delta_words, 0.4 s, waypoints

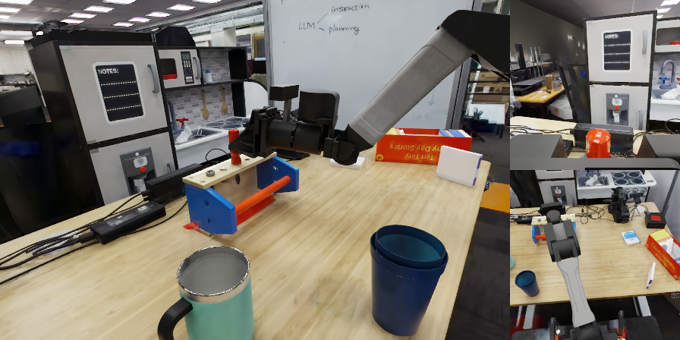R -52 176 610, -89 -8 46, 46 4 89, 21. Camera 342, -2 36 93, 100 5 0

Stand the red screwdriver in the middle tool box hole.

R right 0 open 20
